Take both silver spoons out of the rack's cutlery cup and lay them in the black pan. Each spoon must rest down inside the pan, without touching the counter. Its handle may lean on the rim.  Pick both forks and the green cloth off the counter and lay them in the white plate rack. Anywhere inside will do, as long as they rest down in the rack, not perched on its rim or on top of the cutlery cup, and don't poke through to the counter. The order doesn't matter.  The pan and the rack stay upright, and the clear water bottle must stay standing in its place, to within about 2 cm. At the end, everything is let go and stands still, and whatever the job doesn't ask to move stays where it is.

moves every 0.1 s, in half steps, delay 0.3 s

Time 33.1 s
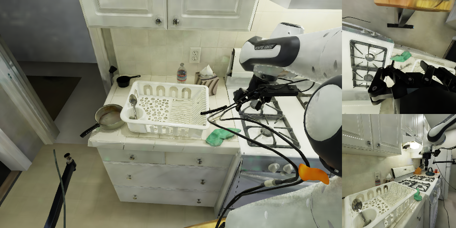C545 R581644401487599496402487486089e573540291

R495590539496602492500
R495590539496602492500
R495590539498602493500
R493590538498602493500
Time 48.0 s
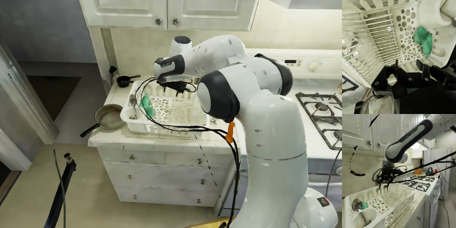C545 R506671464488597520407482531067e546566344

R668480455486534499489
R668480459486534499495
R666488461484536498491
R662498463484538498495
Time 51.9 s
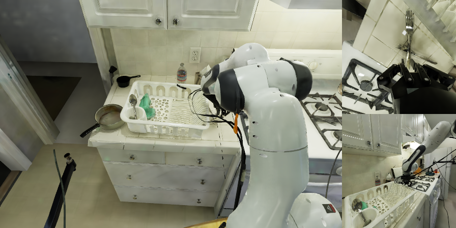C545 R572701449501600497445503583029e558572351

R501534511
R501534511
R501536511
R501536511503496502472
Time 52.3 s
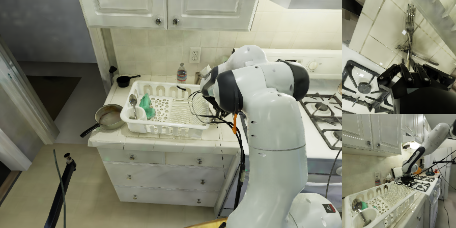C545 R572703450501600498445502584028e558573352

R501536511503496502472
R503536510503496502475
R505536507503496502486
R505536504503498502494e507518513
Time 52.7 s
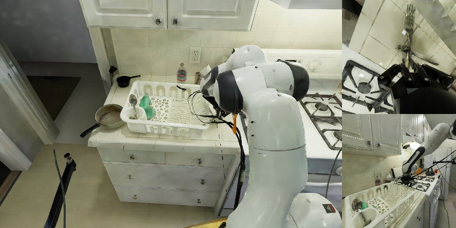C545 R572703450501600498445502584020e558573352

R505534504
R505534504
R503534502
R503534502
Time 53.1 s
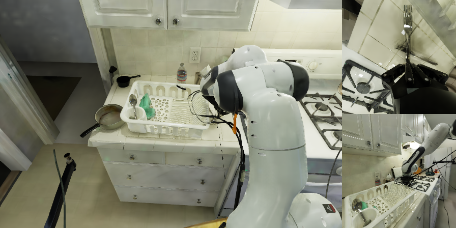C545 R572703451500600499445501583000e558573353

R503534502
R503534502
R503534502
R503514502502472501500
R503494502502446501500
R503484502502438501500
R503474500503442500500
R503470500501456498500
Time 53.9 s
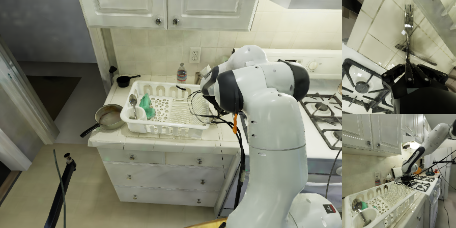C545 R572703451500600499440501580000e559573353

R503466500501466498500
R502470497500478500500
R501476496500486500500
R503480492500490500500
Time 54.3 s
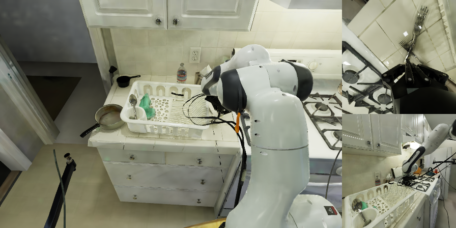C545 R572702452500600499422501562000e560573353

R503482492500492500500
R502484491
R502484491
R502484491
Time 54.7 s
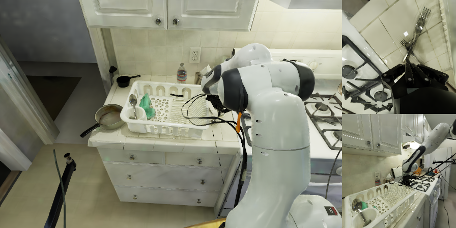C545 R572701452500600500418500558000e561572352

R502488491
R502494491
R499498494
R498502496
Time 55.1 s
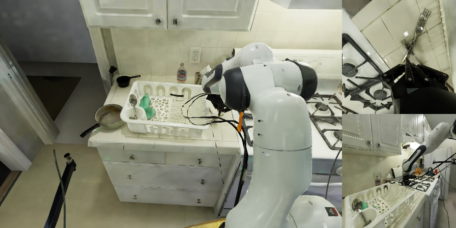C545 R572699452500600500417500556000e562571351

R498504499
hold
hold
R502502504
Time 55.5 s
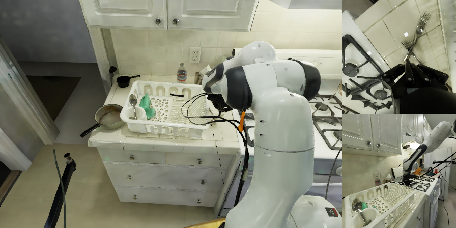C545 R572698451500600500417500555000e562570351

R502502504
R502502504
R502502504
R502502504
R500504503500518500516
R500506503500534500516
R500508503500550500529
R499512502500556500520
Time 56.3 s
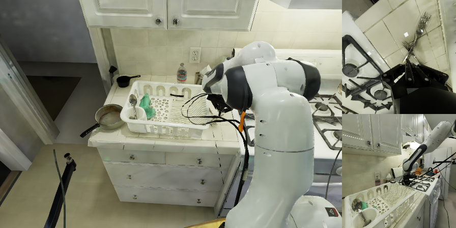C545 R572698451500600500417500556001e562570351

R496528499500550500523
R493542499500540500515
R493548502500528500506
R497548508501518498500
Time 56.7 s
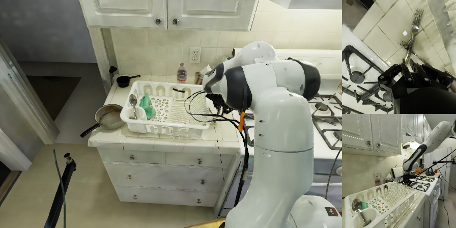C545 R573698450500600500430500571028e562570351

R499540512503512500500
R499532514504508498500
R498522516506506499500
R496518518506506499500
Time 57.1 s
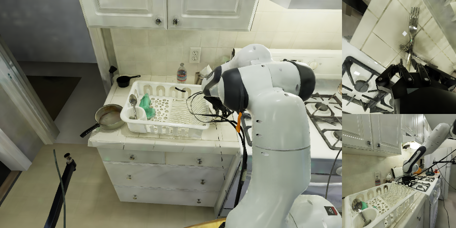C545 R572703449500600498439502579038e561572352

R496514518506506499500
R496514515503506500500
R496512515503506500461
R496512515503506500461
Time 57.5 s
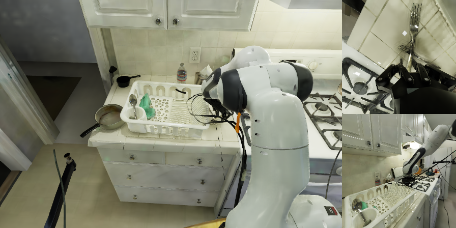C545 R573705449500600498439502579038e561573353

R496512515503506500465
R497514513503506500475
R499514512503504500483
R498514509503502500484
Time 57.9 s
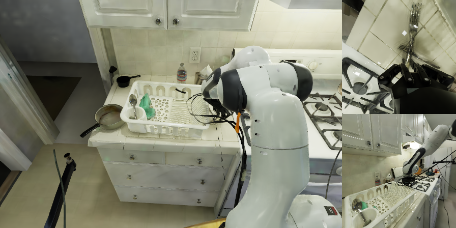C545 R573705449500600498439501579021e560573353

R499514507501502498484
R501514506
R501514506
R499514504
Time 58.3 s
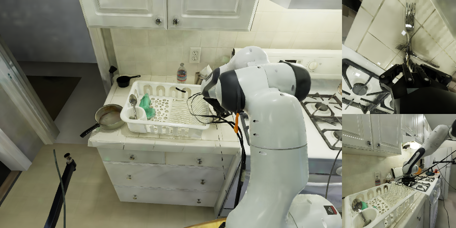C545 R572705450499600499441500581016e560574353

R500514503
R500514500
R500514500
R500514500
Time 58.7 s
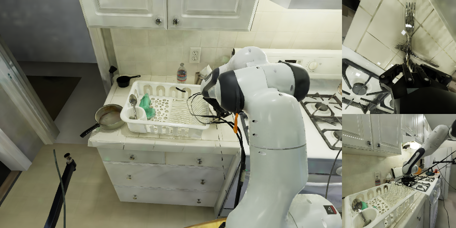C545 R572705451500600499441500581016e559574353

R500514500
R501514498
R501514498
R501514498
R501514498
R501514498
R501514498
R501514498
R501514498
R501514498
R501492498500474500490
R501472498500450500490
R501462498500440500490
R500452497500442500490
R501450496499454502490
R501448493499464502490
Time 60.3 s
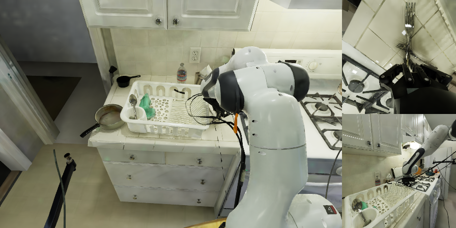C545 R572705451500600500432500574016e559574353

R503452490499476502490
R503458487498484503490
R502462484498488503490
R501466483496490502490
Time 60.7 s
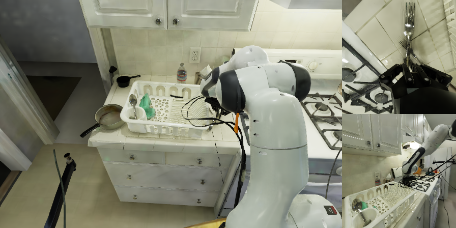C545 R572703452501600501419500559016e560574353

R501466483496492502490
R501466483496492502490
R501468483498494503490
R501474486
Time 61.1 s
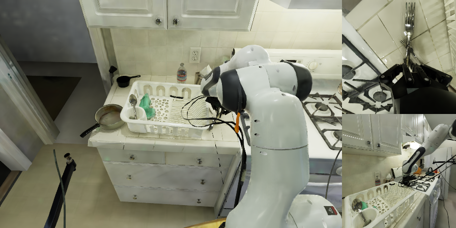C545 R572703453501600501417500556016e560573353

R500486487
R499498489
R497506495
R498508499
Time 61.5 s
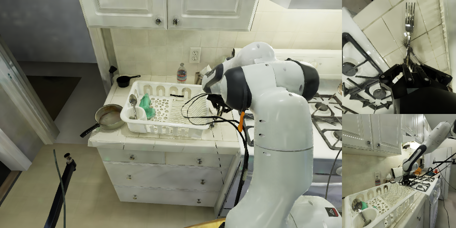C545 R572699452500600501416500554016e562571351

R500506503
R502504507
R501504508
R501502508
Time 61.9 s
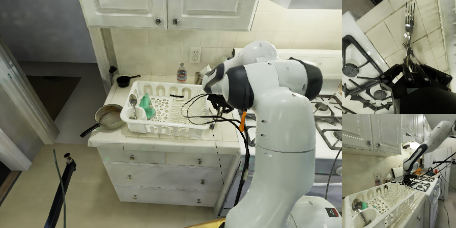C545 R572698450499600499416500554016e562569350

R501502508
R501502508
R501502508
R495474509504490498490
R490448510508478496490
R478402508512462494490
R468364505515450494490
R448344497517442495490
R433340488515440497490
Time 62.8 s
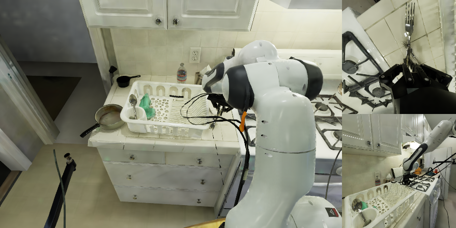C545 R572695451501600502413500549016e562568349

R397390482508452499490
R370442481500466500490
R350496486494480501490
R344532494490488503490
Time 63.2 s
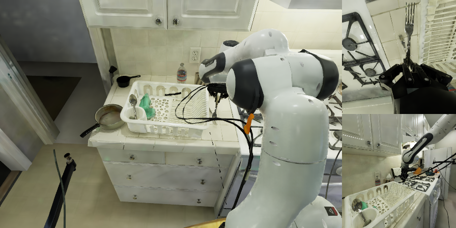C545 R564674456502599513403499523016e561560341

R345548505489496501490
R350552516489500501490
R352554526489502501490
R351556530490504503490
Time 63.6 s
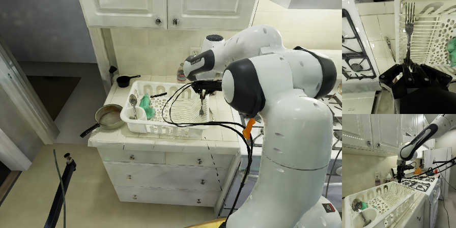C545 R542670455499599513401498511016e557559338

R352562533490504503490
R352568533490504503490
R364584530488504503490
R376596527486504504490
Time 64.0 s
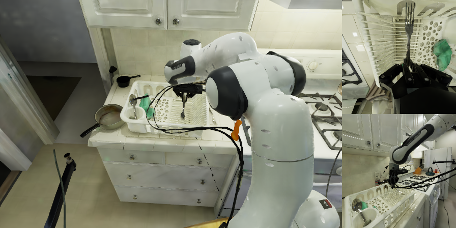C545 R521676456497599510401496510016e550564343

R409596525486504504490
R434592522488504506490
R458572518489504504490
R469552514491504505490
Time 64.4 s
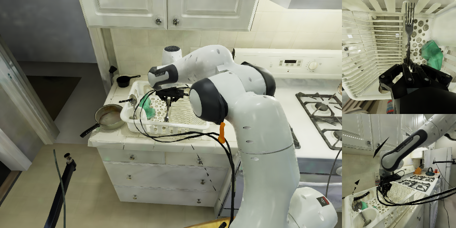C545 R498688459496600506401495510016e541577351

R474532507492506504490
R478518503493506505490
R481510498493504505514
R484508495493504505512
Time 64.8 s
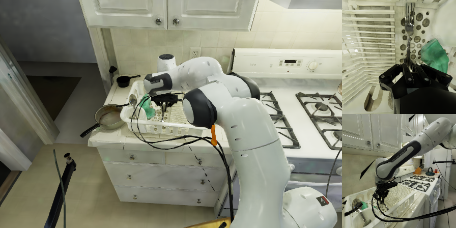C545 R493699461495600504401495509016e538588356

R487508494492504504512
R488508493492504504500
R489508494492504504500
R491508493492504504500
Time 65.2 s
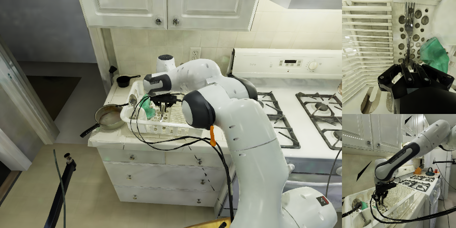C545 R492700462495600504401494510026e537590357

R492506494495504503500
R494504498
R497502498
hold
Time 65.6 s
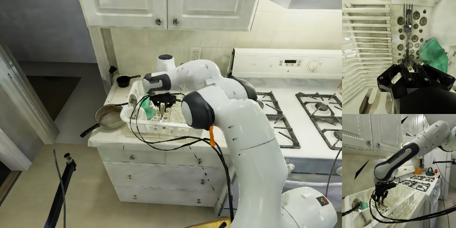C545 R491701461494600501401494511028e537591357

hold
hold
hold
hold
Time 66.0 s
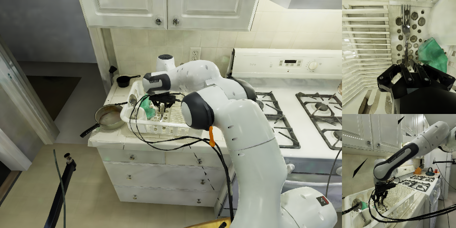C545 R490701461493600501401493512028e537592357

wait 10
R501472498
R501440498
R518396494502498501500
R537354489503496502500
R585354476505492507500
R629370457507488511500
R660400440509484515506
R673422433512482517506
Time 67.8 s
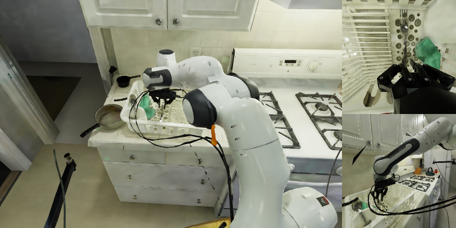C545 R491692462492600502401492512028e539587356

R674434428515482517507
R668436426518482516500
R661432429518482516505
R659430432518482516500
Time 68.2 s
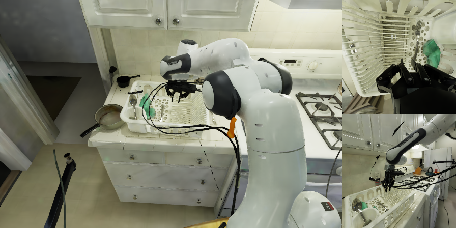C545 R513679459484599504401484506034e551570349

R659432437519482518505
R660434443520482516500
R655470465512480520500
R646504486505478522500
